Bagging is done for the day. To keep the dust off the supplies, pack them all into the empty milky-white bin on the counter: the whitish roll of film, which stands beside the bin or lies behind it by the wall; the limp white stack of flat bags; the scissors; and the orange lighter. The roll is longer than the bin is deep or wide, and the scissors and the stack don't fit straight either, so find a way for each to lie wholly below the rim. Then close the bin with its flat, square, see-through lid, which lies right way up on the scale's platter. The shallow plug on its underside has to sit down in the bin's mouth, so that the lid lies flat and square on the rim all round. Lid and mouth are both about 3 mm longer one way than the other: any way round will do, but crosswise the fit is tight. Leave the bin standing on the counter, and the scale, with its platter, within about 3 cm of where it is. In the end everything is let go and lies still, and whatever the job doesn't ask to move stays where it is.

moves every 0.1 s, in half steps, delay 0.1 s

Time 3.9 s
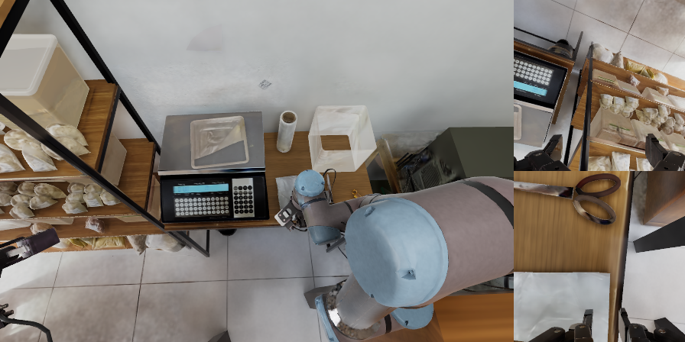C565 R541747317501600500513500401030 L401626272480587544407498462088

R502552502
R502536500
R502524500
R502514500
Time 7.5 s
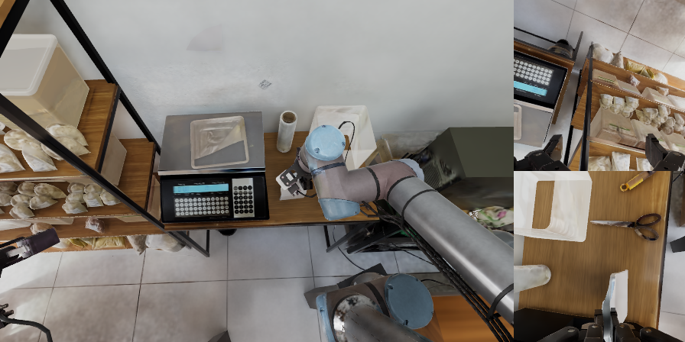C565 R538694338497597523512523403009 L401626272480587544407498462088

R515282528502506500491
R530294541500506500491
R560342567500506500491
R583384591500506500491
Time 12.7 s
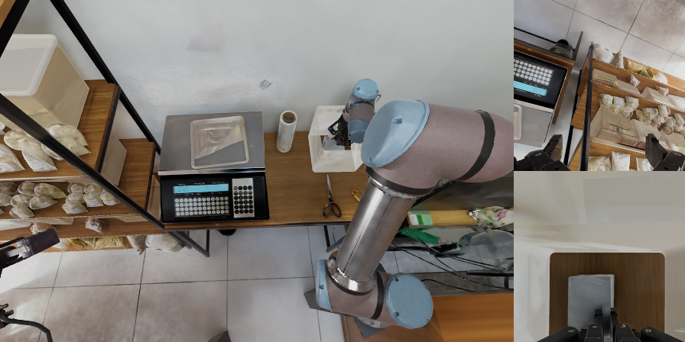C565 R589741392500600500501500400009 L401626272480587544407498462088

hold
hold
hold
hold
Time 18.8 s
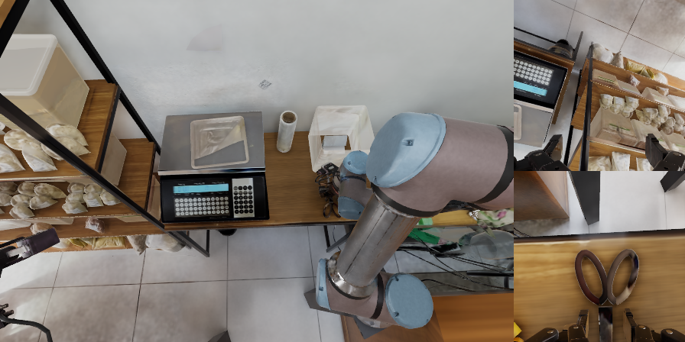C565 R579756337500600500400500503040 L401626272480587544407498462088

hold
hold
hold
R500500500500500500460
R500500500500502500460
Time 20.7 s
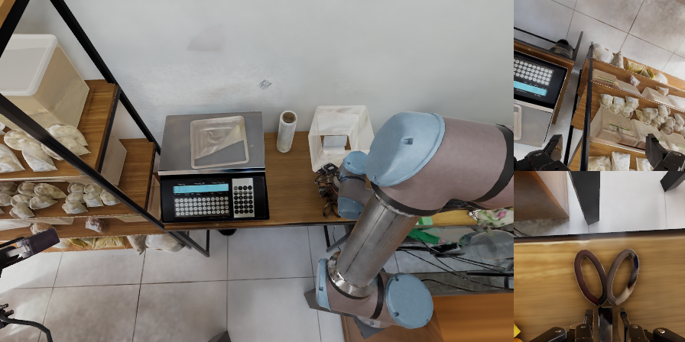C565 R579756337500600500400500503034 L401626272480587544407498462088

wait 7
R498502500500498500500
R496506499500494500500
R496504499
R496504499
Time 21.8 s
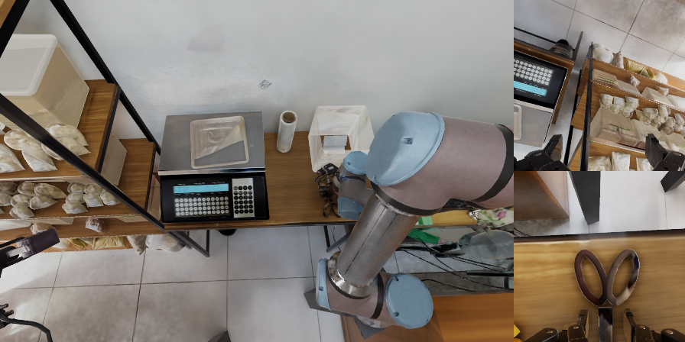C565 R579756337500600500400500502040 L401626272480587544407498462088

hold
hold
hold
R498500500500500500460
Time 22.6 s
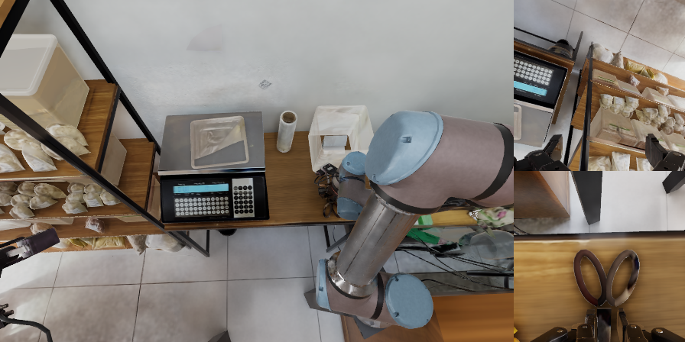C565 R578757336500600500400500500019 L401626272480587544407498462088

R500500500500500500488
R500500500500500500488
R500500500500500500488
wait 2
R500482500
R500466500
R500424500
R500388500
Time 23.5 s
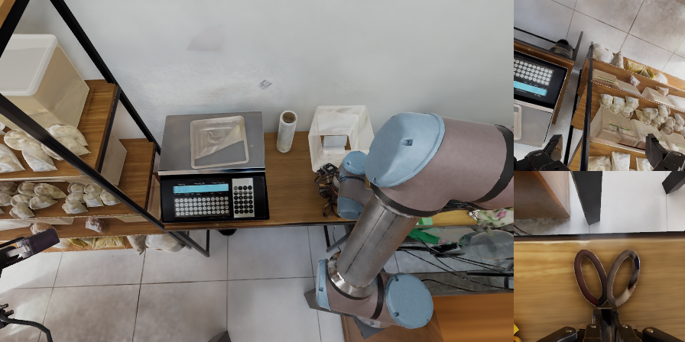C565 R578755336500600500400500500012 L401626272480587544407498462088

R500346500
R500314502
R500292500
R500280500
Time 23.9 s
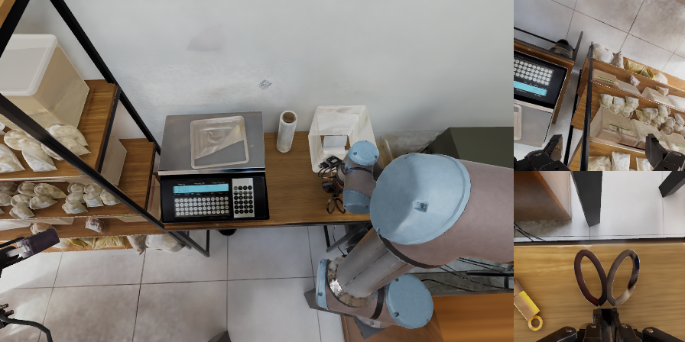C565 R578739337500600500400500500012 L401626272480587544407498462088

R500274498
R499270496
R500272508500504500490
R504272519500510500490
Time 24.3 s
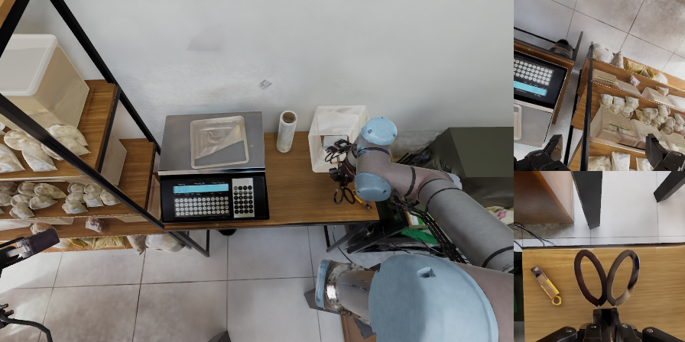C565 R578713337500600500400500500012 L401626272480587544407498462088

R511302564500530500490
R519332606500546500490
R526384650500566500490
R532426682500578500490
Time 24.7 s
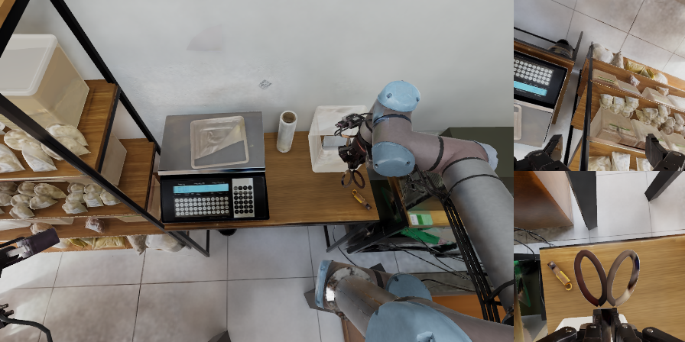C565 R580689344500600500401500510012 L401626272480587544407498462088

R536462703500586500490
R537484716500590500490
R536524710500588500490
R534556701502584500490
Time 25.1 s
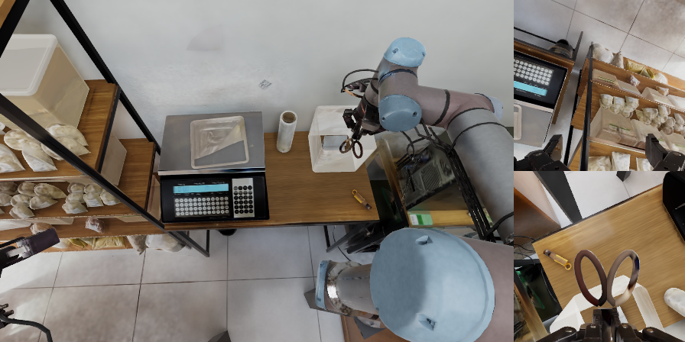C565 R584682367500600499410500543012 L401626272480587544407498462088

R526596650502562500490
R517626604502542500490
R510620559500524500490
R506606532500512500490
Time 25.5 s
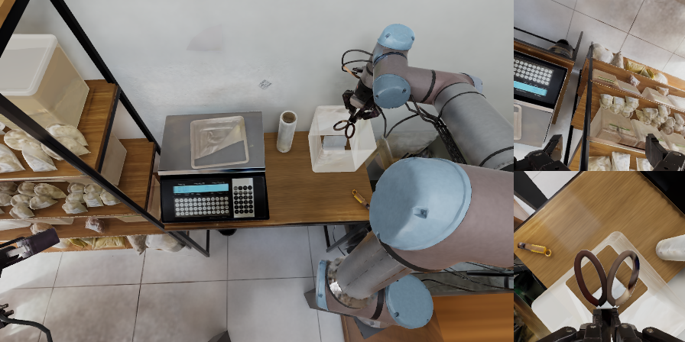C565 R587692386500600500425500566012 L401626272480587544407498462088

R501576513500506500490
R501548506
R500526502
R500512500
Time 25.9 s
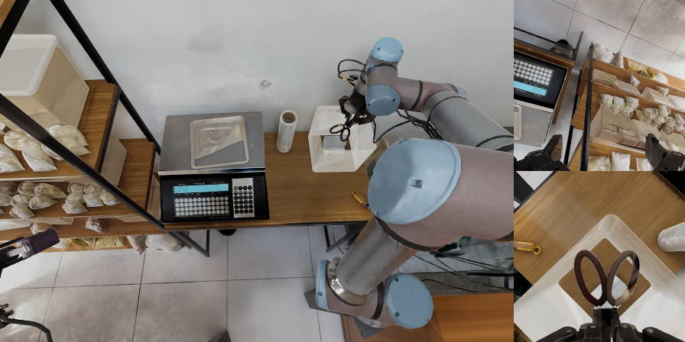C565 R588702389500600500428500569012 L401626272480587544407498462088

R500506500
hold
hold
hold
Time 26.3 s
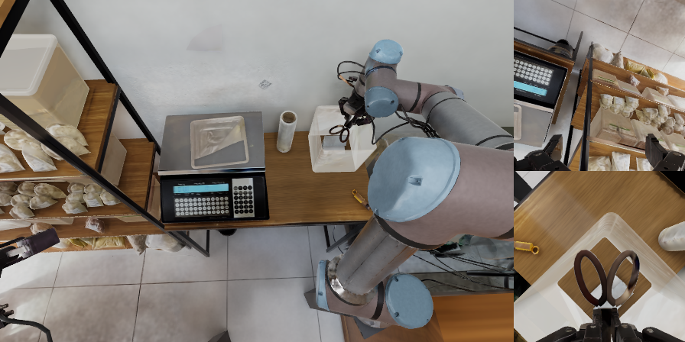C565 R588703389500600500428500569012 L401626272480587544407498462088

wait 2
R500514500
R500528500
R500562500
R498592500
R498630500
R498658500
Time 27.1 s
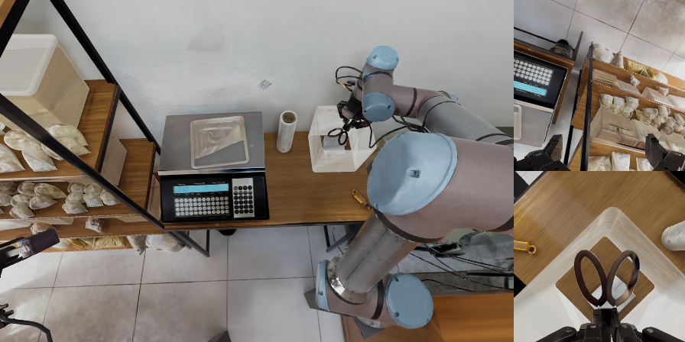C565 R588709389500600500428500569012 L401626272480587544407498462088

R498672500
R498674500
R498656500
R498638498
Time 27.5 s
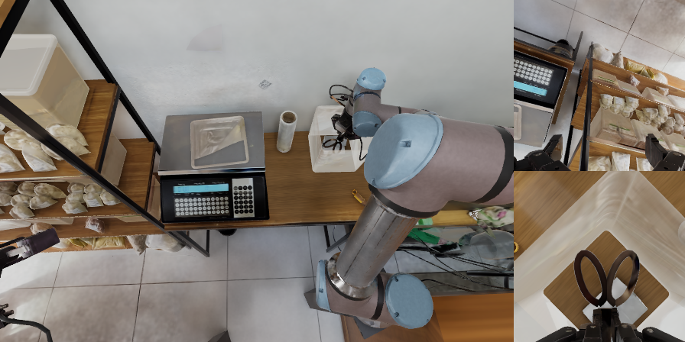C565 R587729389500600500428500569012 L401626272480587544407498462088

R498610498
R498586498
R500558500
R500536498
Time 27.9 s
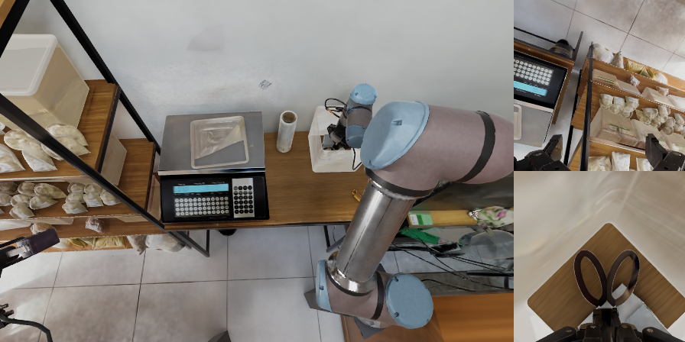C565 R587743389500600500428500569012 L401626272480587544407498462088

R500520500
R500510500
R500504500
hold
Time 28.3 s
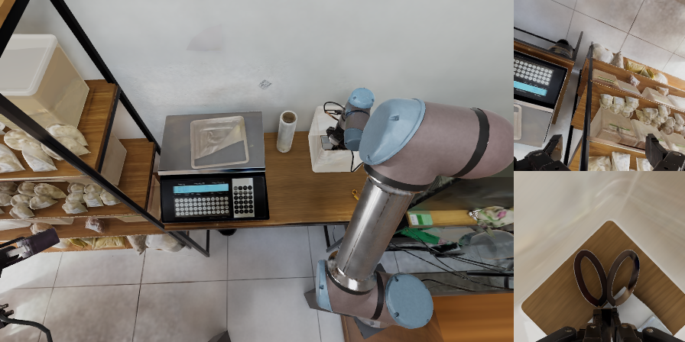C565 R587747389500600500428500569012 L401626272480587544407498462088

hold
R500500500500500500520
R500500500500502500520
R500500500500500500520
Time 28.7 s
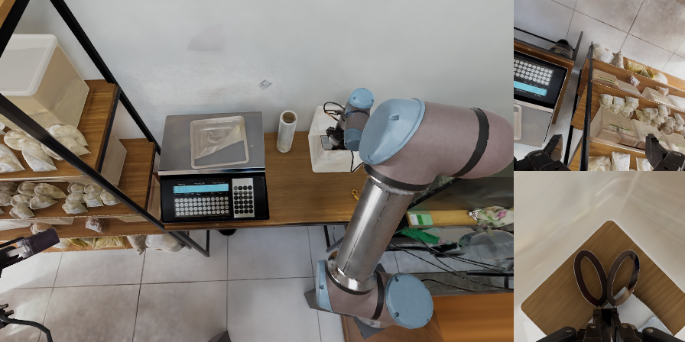C565 R587747389500600500428500569012 L401626272480587544407498462088

R500500500500500500520
R500500500500500500511
hold
hold
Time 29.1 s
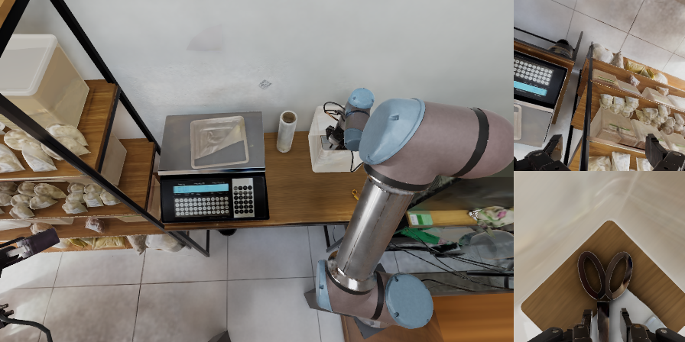C565 R587747389500600500428500570032 L401626272480587544407498462088

hold
R500482500500498500518
R500464500500494500518
R500420500500488500518
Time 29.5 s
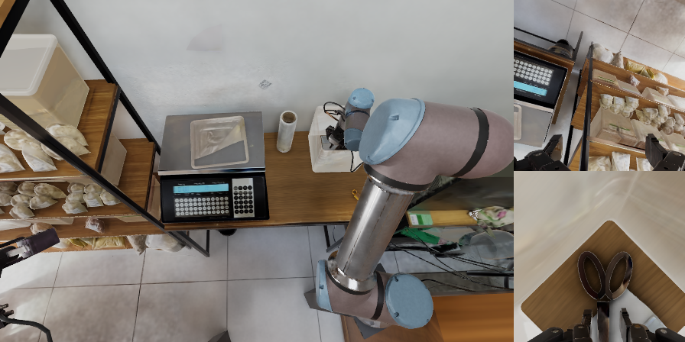C565 R587747389500600500428500569032 L401626272480587544407498462088

R500382502500480500518
R502338500500472500505
R503308496500466500500
R512296470500452500500
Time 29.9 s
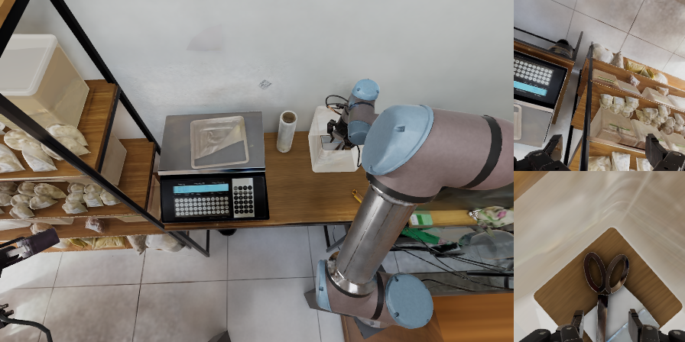C565 R587735389500600500423500564050 L401626272480587544407498462088

R524294444500440500500
R542326396500422500500
R558360359500410500500
R569406324500402500500
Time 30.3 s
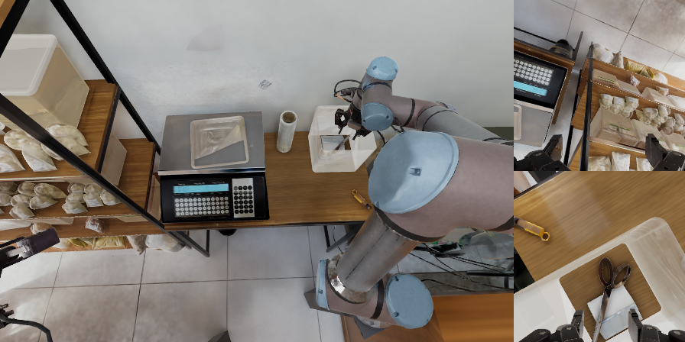C565 R590711383500600500410500544050 L401626272480587544407498462088

R577444305500396500500
R581478294500394500500
R582502290500392500500
R576546301500394500500
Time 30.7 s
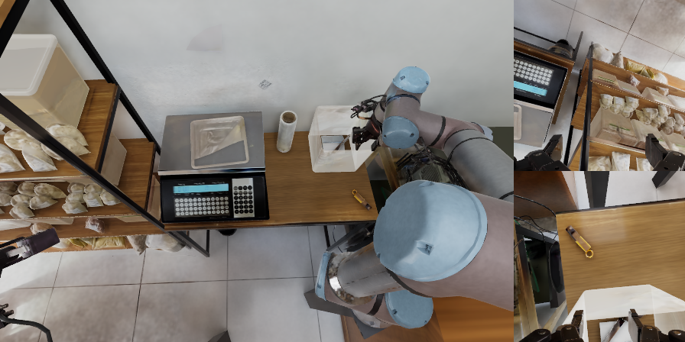C565 R599702361500600499400500503050 L401626272480587544407498462088

R571582314500396500500
R554630358502412500500
R537668397502426500500
R521682437502442500500
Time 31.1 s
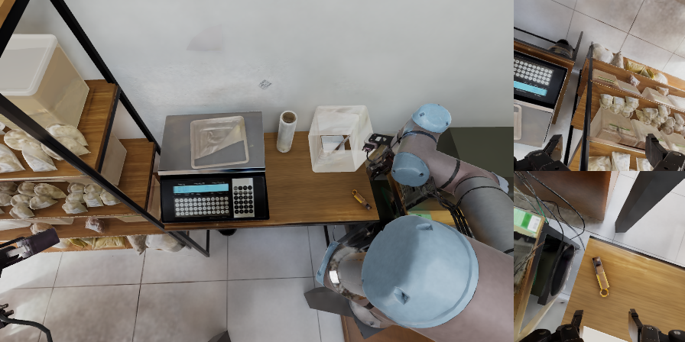C565 R607711339500600500408499461050 L401626272480587544407498462088

R512684464500456500500
R504654480500468500500
R502624490500478500500
R501582494500486500500
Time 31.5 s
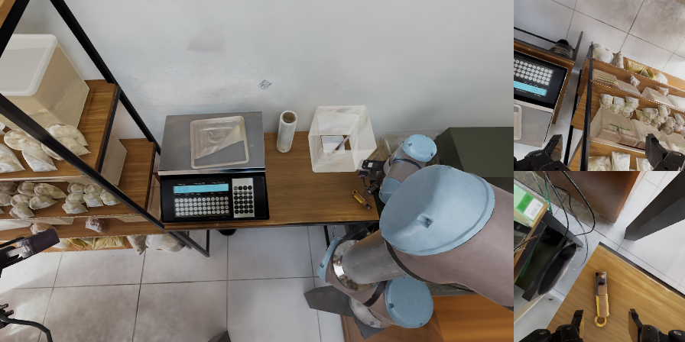C565 R609732334499600500418499443050 L401626272480587544407498462088

R501550496500492500500
R500526498
R500512498
R500504498
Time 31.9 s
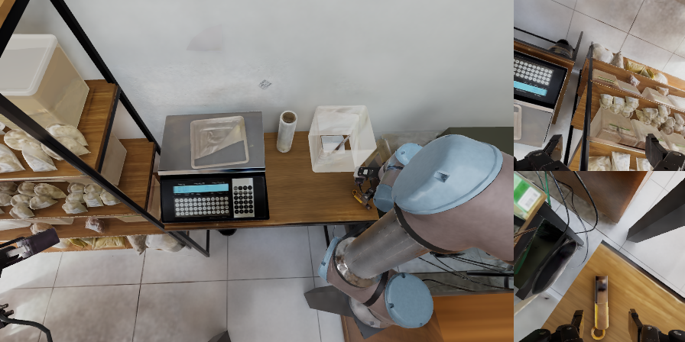C565 R609740333499600500420499440050 L401626272480587544407498462088

R502502500
R502500500
hold
hold
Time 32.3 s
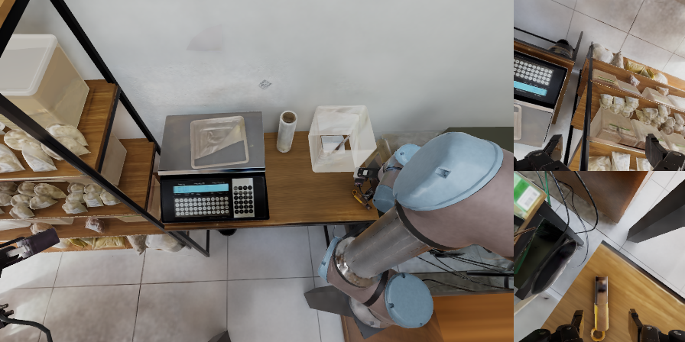C565 R609741333499600500421499439050 L401626272480587544407498462088

hold
R500510502
R502524502
R501548504
R503568507
R501574504
R501572504
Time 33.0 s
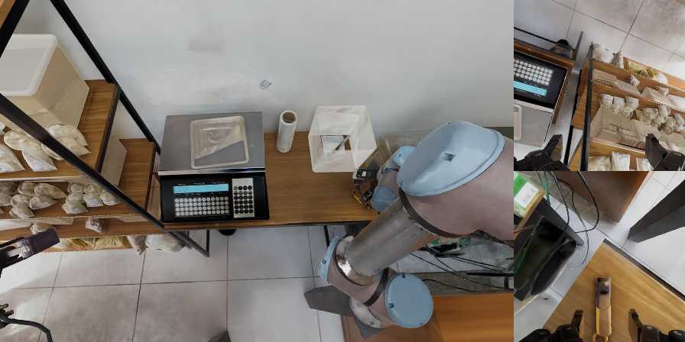C565 R610745334499600500420500439050 L401626272480587544407498462088

R500562502
R498554500
R498538500
R498524500
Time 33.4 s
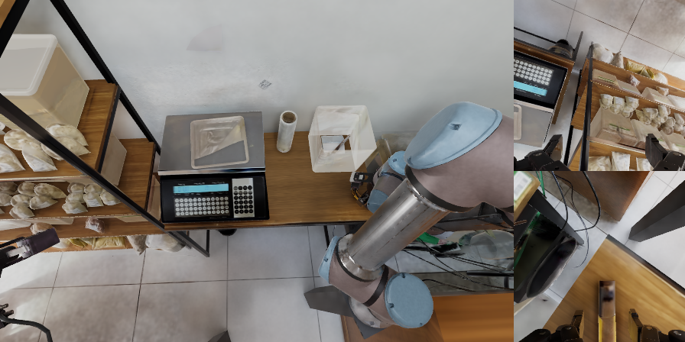C565 R610753334499600500420500439050 L401626272480587544407498462088

R498514500
R498506500
R498504500
hold
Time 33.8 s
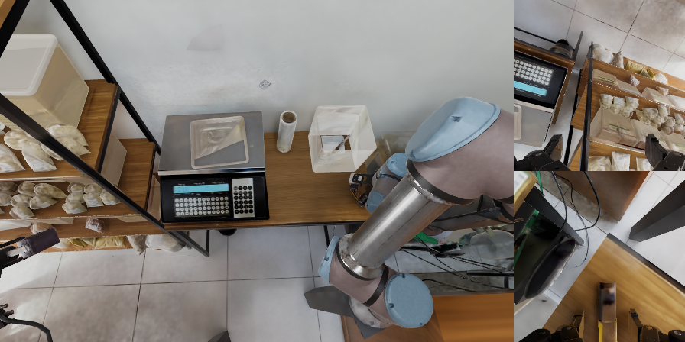C565 R610755334499600500420499439050 L401626272480587544407498462088

hold
hold
hold
hold
R498500498500500500460
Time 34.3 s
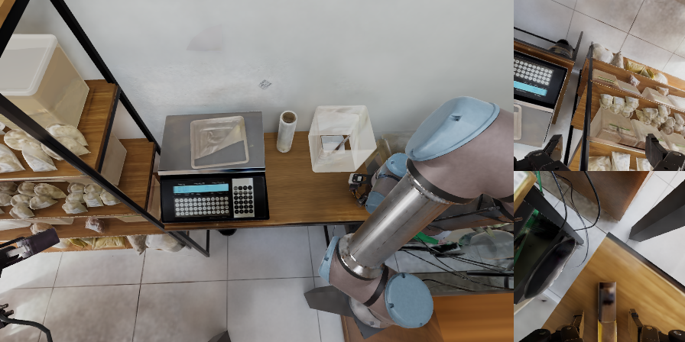C565 R610756334499600500420499439050 L401626272480587544407498462088

R500500498500500500460
R500498500500500500460
hold
R500498500500498500464
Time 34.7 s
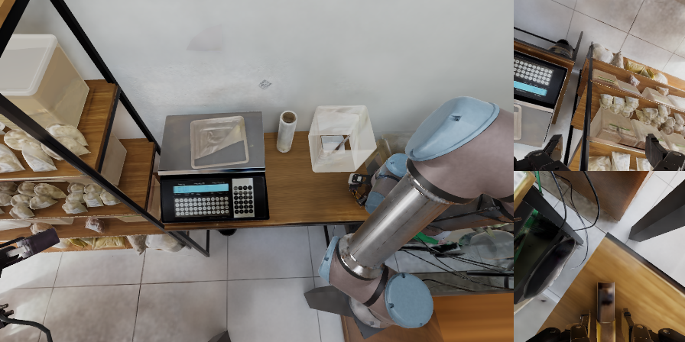C565 R609756334499600500420499439029 L401626272480587544407498462088

R500498500500500500479
R502500500500500498480
R500500500500500500480
R500500500500500500480
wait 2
R500484500
R500466500
R500424500500504500490
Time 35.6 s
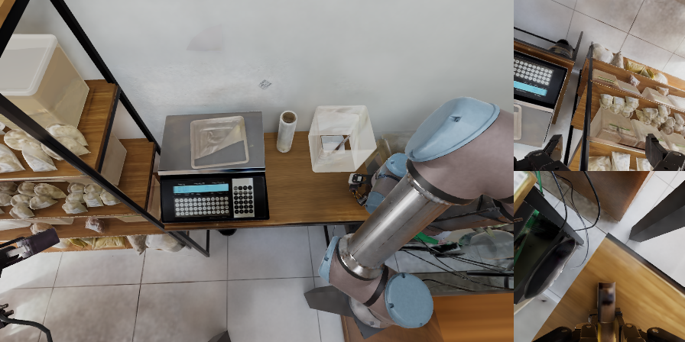C565 R610755334500600500421500439020 L401626272480587544407498462088

R500388500498510500490
R502346502498518500490
R500316500496524499490
R495296505496534499490
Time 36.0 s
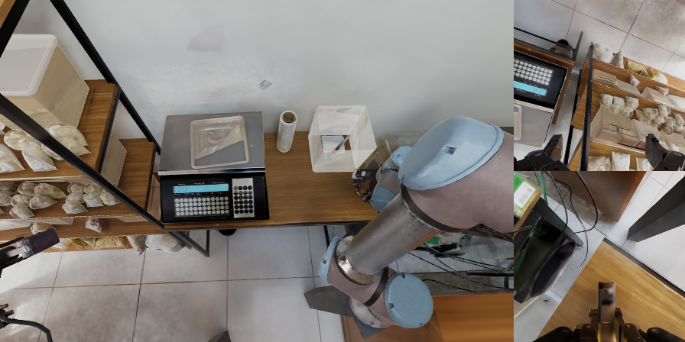C565 R610743334499600499419499442020 L401626272480587544407498462088

R492284511496542499490
R473294539494560501490
R456308564492576500490
R437346597490592500490
